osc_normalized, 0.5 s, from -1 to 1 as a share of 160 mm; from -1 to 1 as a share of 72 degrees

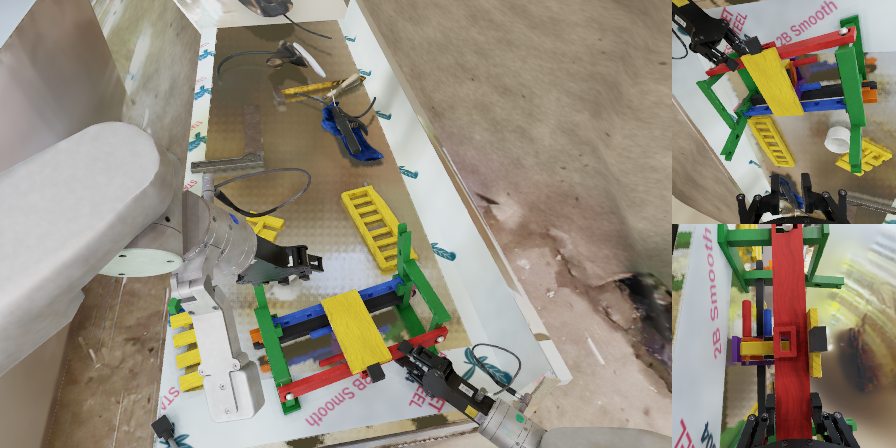R 401 -82 74, 74 67 1, 0 -1 100, 33. L 441 79 265, 35 -39 -85, 15 92 -36, 21. Camera 121 71 694, 68 -10 -73, -15 -99 0

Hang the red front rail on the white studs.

[0.004, 0.001, -0.023, 0.000, 0.000, 0.000, 1.00, 0.000, 0.000, 0.000, 0.000, 0.000, 0.000, 0.38]
